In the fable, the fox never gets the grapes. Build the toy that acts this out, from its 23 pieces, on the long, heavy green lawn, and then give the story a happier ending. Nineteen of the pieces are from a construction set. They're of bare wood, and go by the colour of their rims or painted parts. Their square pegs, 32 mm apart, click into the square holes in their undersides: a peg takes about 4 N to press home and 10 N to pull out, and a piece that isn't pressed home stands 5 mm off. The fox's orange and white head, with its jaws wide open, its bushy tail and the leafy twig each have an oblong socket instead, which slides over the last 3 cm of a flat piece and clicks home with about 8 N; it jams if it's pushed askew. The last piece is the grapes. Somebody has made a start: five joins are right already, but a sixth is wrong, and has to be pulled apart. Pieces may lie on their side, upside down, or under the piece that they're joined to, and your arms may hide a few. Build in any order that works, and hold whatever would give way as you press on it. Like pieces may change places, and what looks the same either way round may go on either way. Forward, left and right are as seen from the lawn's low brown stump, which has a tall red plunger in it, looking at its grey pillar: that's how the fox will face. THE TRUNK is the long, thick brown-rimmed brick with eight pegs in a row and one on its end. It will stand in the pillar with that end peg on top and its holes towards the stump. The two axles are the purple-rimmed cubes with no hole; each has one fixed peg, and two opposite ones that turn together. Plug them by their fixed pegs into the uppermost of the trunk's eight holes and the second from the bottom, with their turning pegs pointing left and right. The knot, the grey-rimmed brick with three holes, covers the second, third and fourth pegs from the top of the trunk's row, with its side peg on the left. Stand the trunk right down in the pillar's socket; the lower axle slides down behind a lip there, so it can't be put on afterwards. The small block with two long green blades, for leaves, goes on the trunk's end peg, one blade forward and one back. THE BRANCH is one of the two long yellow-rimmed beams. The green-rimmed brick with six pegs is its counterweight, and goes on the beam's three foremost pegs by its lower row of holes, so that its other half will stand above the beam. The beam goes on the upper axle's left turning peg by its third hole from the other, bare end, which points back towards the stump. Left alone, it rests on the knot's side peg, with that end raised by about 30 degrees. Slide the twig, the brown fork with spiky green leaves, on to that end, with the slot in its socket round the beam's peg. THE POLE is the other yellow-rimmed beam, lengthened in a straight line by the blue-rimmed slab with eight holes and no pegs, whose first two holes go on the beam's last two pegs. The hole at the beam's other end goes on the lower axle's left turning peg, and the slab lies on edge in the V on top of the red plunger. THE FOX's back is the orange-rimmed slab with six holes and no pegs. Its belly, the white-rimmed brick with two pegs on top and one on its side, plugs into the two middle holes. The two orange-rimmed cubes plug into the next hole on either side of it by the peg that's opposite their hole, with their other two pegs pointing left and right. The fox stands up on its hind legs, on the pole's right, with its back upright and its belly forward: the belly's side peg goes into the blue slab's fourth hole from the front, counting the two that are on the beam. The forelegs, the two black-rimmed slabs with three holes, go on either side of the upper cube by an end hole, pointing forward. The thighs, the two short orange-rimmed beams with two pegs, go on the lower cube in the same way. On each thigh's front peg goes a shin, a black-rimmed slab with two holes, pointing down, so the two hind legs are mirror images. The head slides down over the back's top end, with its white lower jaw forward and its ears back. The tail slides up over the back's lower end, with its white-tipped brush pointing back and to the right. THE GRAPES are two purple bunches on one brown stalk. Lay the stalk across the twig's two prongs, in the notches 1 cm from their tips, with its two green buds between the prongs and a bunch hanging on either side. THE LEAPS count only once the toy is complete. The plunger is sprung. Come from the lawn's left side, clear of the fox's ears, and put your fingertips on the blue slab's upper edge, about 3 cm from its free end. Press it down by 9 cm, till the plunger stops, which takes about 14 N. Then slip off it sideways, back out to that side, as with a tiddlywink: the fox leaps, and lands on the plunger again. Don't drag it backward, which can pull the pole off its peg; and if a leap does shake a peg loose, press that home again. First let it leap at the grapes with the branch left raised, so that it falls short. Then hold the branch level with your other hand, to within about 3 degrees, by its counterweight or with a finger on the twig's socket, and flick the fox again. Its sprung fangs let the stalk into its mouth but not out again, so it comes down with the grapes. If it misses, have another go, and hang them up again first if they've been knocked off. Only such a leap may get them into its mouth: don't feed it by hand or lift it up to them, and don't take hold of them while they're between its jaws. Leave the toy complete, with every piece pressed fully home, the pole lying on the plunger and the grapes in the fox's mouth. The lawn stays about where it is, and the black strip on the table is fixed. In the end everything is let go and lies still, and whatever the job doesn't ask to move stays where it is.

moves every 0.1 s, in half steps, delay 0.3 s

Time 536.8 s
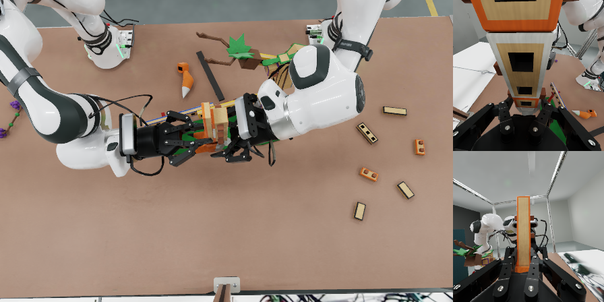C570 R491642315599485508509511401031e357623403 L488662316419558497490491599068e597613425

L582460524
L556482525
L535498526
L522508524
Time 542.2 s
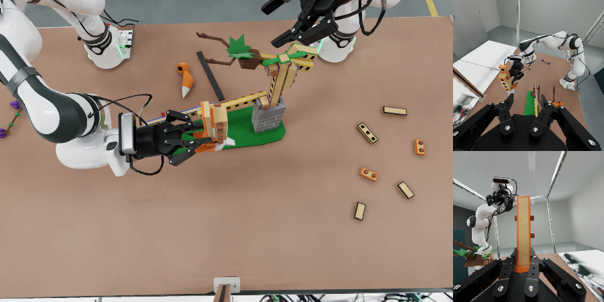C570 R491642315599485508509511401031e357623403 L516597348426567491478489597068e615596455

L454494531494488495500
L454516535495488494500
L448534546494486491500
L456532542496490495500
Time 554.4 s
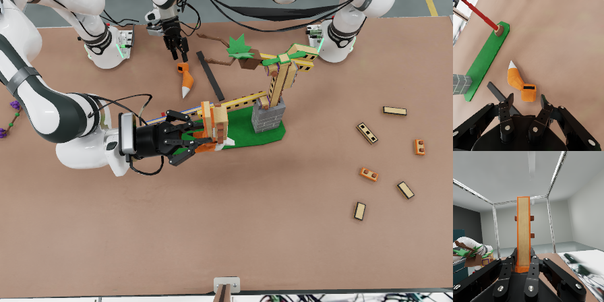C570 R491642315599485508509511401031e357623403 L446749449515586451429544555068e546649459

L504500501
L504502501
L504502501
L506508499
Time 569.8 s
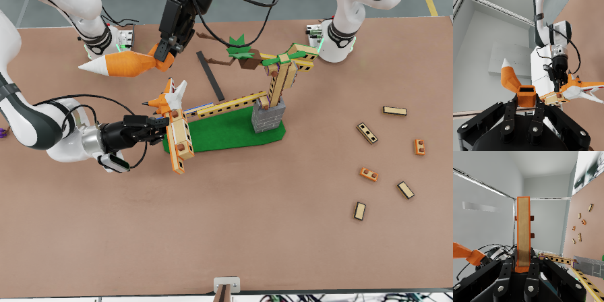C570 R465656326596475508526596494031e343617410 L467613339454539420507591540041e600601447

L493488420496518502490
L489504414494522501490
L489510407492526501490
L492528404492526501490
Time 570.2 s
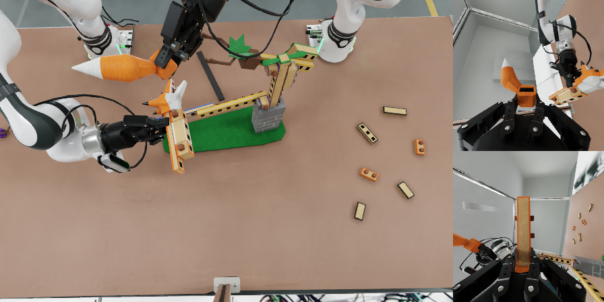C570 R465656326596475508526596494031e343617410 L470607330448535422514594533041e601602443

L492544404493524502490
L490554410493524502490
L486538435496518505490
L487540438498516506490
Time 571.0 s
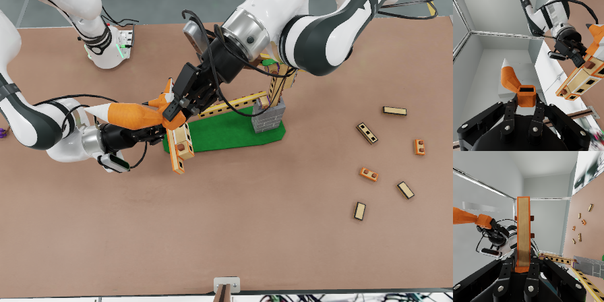C570 R465656326596475508526596494031e343617410 L472619309433529431525595516041e602612424

L496546432498514509490
L494548431498514509490
L494548431497514508490
L495554429495516506490
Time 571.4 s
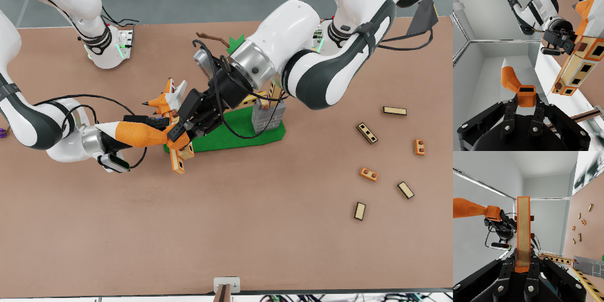C570 R465656326596475508526596494031e343617410 L473628302428528436529595509041e604619415

L499560427497516508490
L502566424498514506490
L504564428498512506490
L501554438501508506490
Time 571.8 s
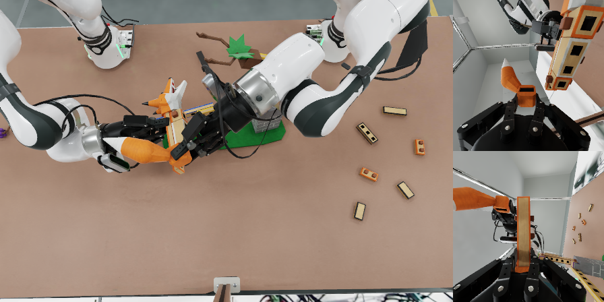C570 R465656326596475508526596494031e343617410 L473636295423525441530595501041e607630405

L499550452502506504490
L496546465503506502490
L496542472503506500490
L497538478504506501490
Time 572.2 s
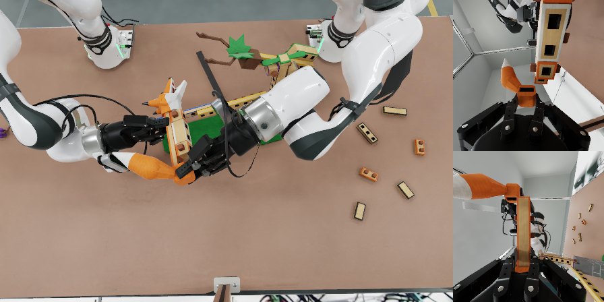C570 R465656326596475508526596494031e343617410 L475644288419522446529596495041e609644397

L496534485504504501490
L495532494506502502490
L494530501507502500490
L492526507507502500490
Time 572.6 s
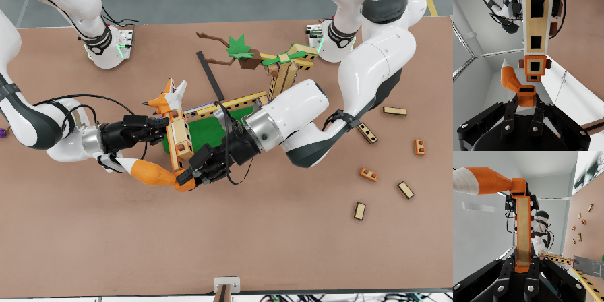C570 R465656326596475508526596494031e343617410 L474647285417520448529596492041e609650395

L491526508507502500490
L491526508507502500490
L494524505508500503490
L498522503508500503490
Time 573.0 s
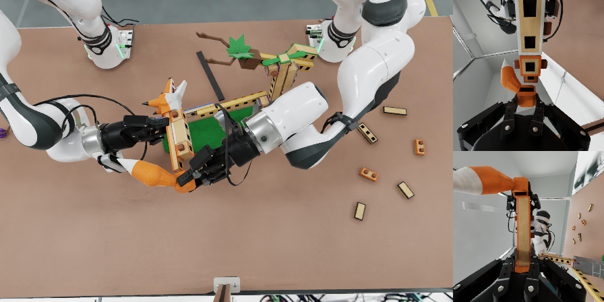C570 R465656326596475508526596494031e343617410 L474649285417521448529595491041e609651394

L499522502508500503490
L499524502509500502490
L499524502509500502490
L500524500509500502490
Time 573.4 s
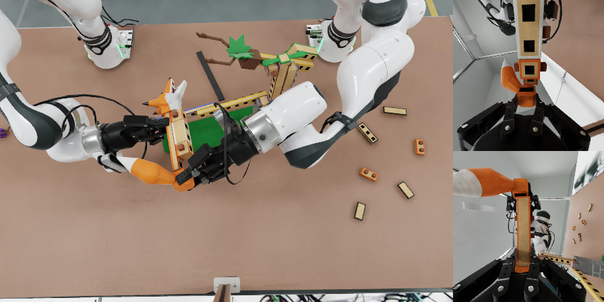C570 R465656326596475508526596494031e343617410 L473649286417520449529595490041e609651394

L500524500509500502490
L500524500509500502490
L500524500509500502490
L500524500509500502490
L498522499509500502490
L498516499506500502490
L498510499
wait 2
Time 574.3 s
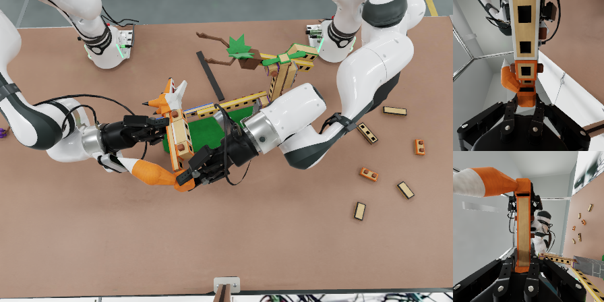C570 R465656326596475508526596494031e343617410 L473651286417521449529595492041e609652394

hold
hold
L496498502503502500490
L492498501501504498490
L490500503
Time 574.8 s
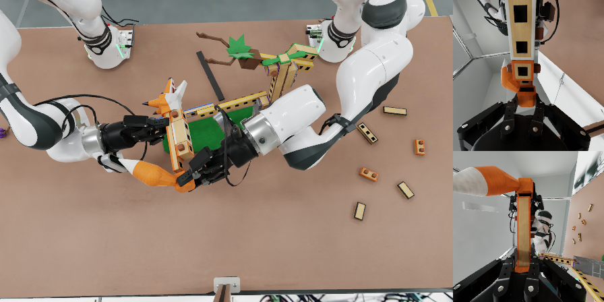C570 R465656326596475508526596494031e343618410 L473652286417521449529596493041e609652394

L490502500498504496490
L494504495496504495490
L495502494496504495490
L498502493
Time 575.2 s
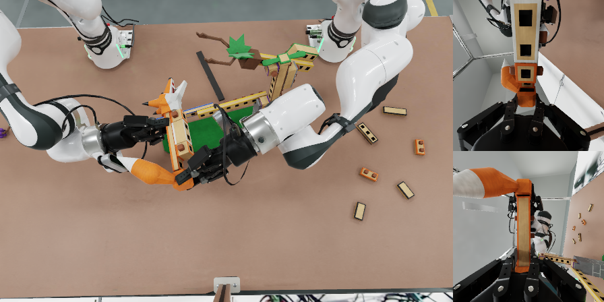C570 R465656326596475508526596495031e343618410 L472652287416522450528596494041e609653394

L499500492
L500502490
L499502492
L497502490
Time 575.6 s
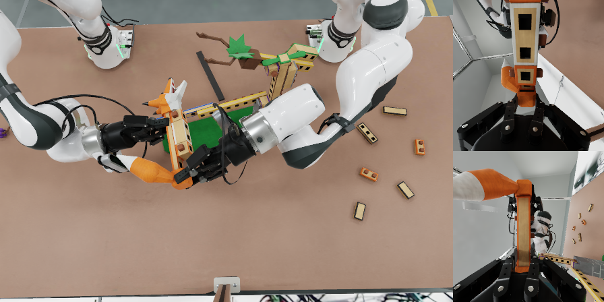C570 R465656326596475508526596495031e343618410 L472652288416523451529595494041e609653394

L497500490
L497500490
L497500490
L497502490
L499502492
L499500492
L498500493
L498500493
L496500495
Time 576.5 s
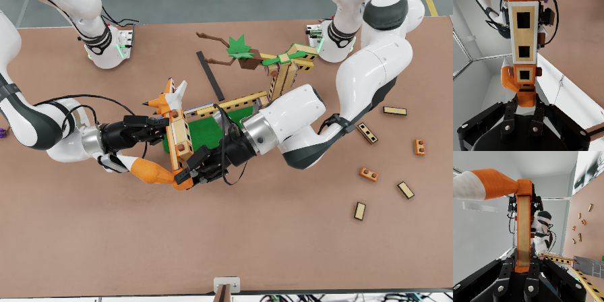C570 R465656325596475508526596495031e343618410 L472652288416523452530595493041e609653393

L496500495
L496500495
L495500496
L494500498
L494500498
L494500498
L494500498
L494500498
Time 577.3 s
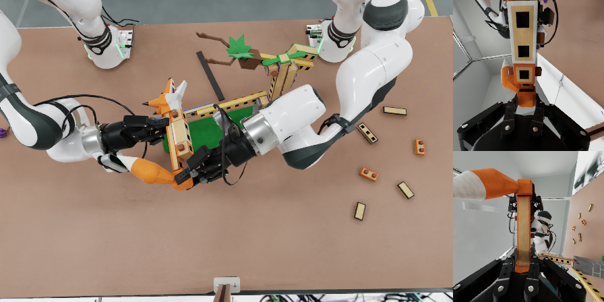C570 R465656325596475508526596495031e343618410 L472652287416523452530595493041e609653393

L494500498
L495498496
L497498498
hold
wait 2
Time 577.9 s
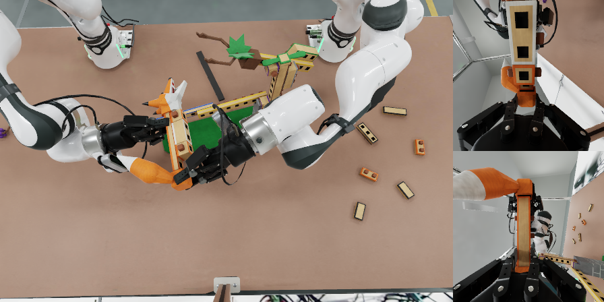C570 R465656325596475508526596495031e343618410 L472652287416523452531595492041e609654393

hold
hold
L499500502
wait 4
L500500503
L501500506
L501500506
L501500506
L501500506
L502500504
L502500504
L502500504
L502500504
L502500504
L502500504
L502500504
L502500504
hold
hold
hold
L504498501
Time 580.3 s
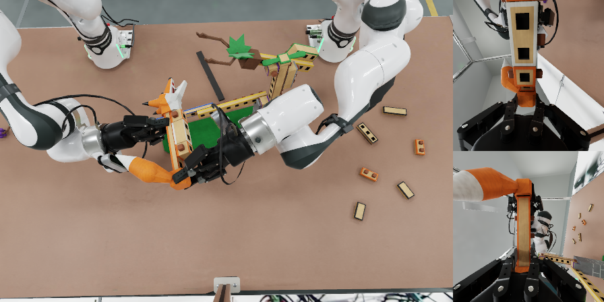C570 R465656326596475508526596495031e343618410 L471652288415523452530595492041e608654393

L504498501
L504498501
L504500501
hold
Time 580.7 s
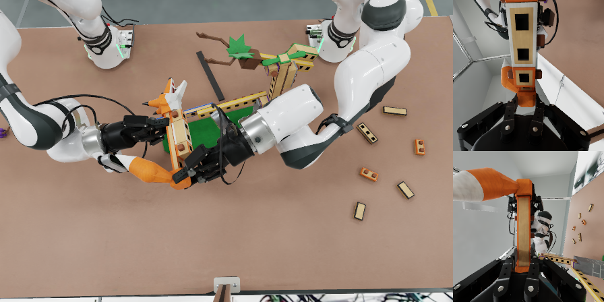C570 R465656326596475508526596495031e343618410 L471652288415523452530595492041e608653394

hold
hold
hold
hold
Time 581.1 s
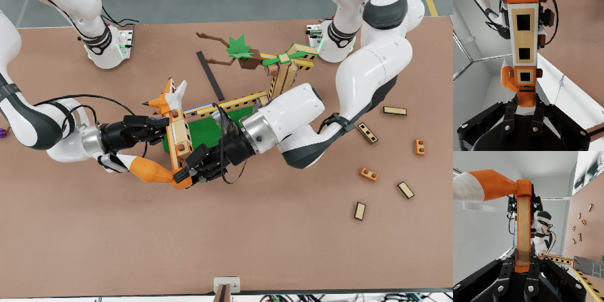C570 R465656326596475508526596495031e343618410 L472652288416523452530595492041e609653394

hold
L497500500
L496502502
L496502502
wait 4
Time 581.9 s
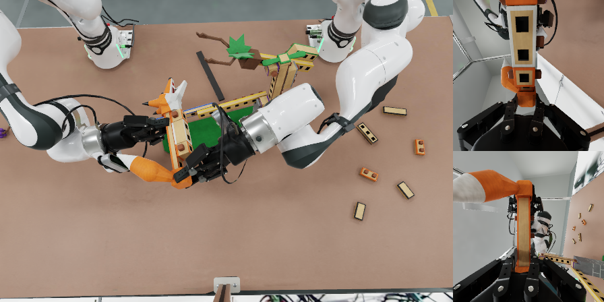C570 R465656326596475508526596495031e343618410 L472652288416523452531595492041e609653394

L498498503
L496498505
L498498503
L498498503
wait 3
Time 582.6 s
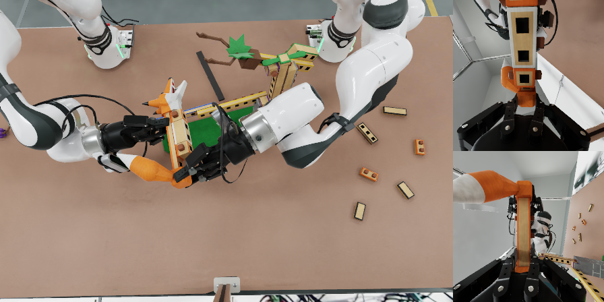C570 R465656326596475508526596495031e343618410 L471652289416523452530595492041e609653394

hold
hold
L499500502
L498500503
L498500503
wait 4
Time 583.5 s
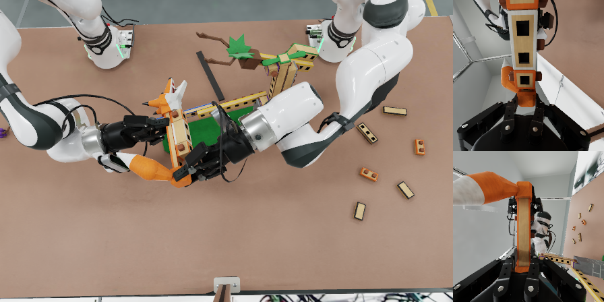C570 R465656326596475508526596495031e343618410 L471652289416523452530595492041e609652394

L498502503506500502490
L497506508510500503490
L493504512505504504490
R500500500 L490504517499510502490
R501500498 L492500521493508502490
L492498524488506503490
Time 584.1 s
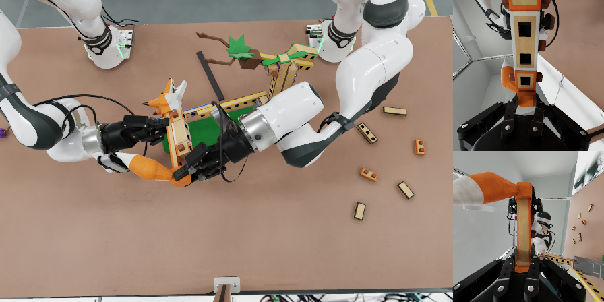C570 R465656325596475507526596494031e343618410 L471652290416523452530595494041e609652394

R501498496500502500490 L493500522489500502490
R500498490 L492502524493496502490
R498496489 L493504522503494500490
R500494487 L492504521511494496490
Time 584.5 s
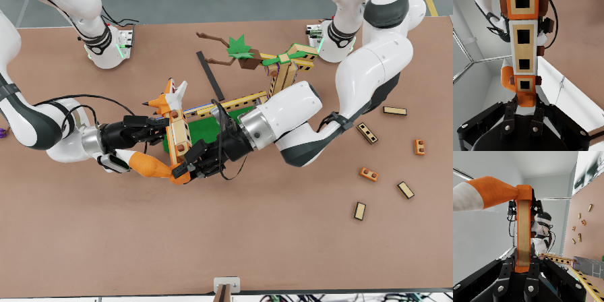C570 R465656325596475508526597494031e343618410 L470652291415522452529595491041e610652394

R498492486 L488504519515502494490
R498492486 L485504516515508494490
R498494486 L485504514509514492490
R498496486 L482504514503518492490
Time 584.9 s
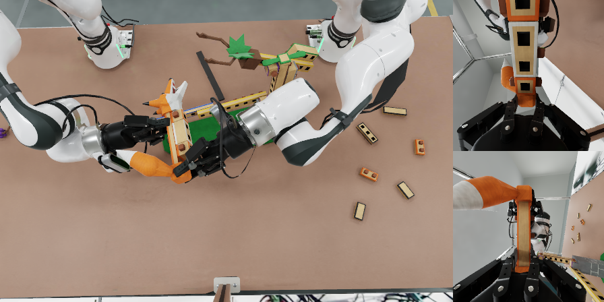C570 R465656326597476508525597494031e343618410 L471653292417520449528596492041e609648395

R496496485 L483502512496514495490
R495498484 L482500511491510498490
R495498484503506500490 L482504511495506504490
R495498484 L484504511500502507490
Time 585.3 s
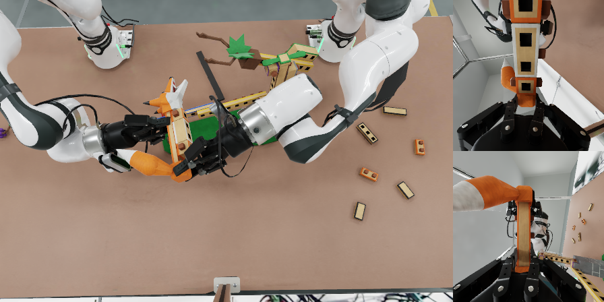C570 R466656326596475509526596494031e343618410 L471652292417526451533594495041e610648395

R496498489503504500490 L488504506500502507490
R496500495 L492502501
R497498498501502498490 L493500500502500504490
R497498498 L493500500
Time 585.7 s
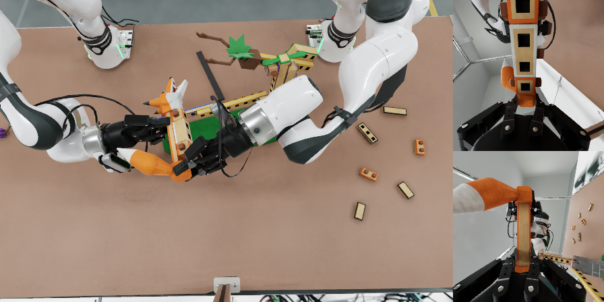C570 R466656326596475508525597494031e343618410 L471652292416525451532594493041e611649395

R497498498 L493500500
R497498498 L493500500
R497498498 L494500501
R497498498 L494500501
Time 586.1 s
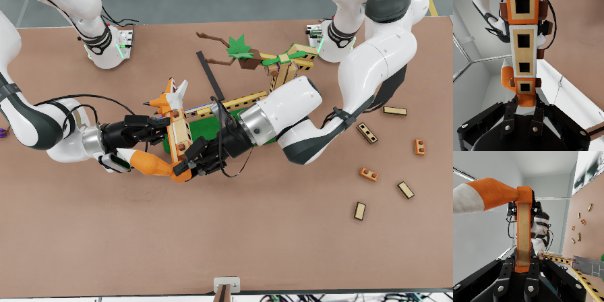C570 R466656326597475508525597494031e343618410 L471653292416524451531595493041e610649395

R497498498 L494500501
R497498498 L494500501
L494500501
L494500501
L494500501
L494498501
L494498501
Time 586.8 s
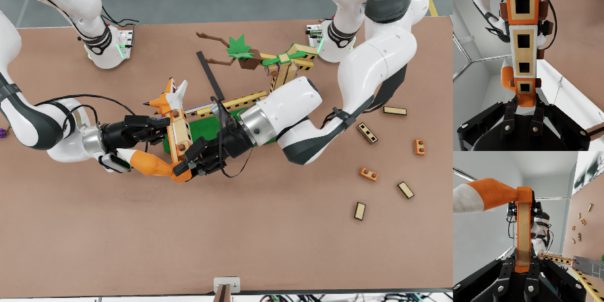C570 R466656326596475508526597494031e343618410 L471653292416524451531595493041e610649395

L494498501
L494498501
L494500501
L494500501
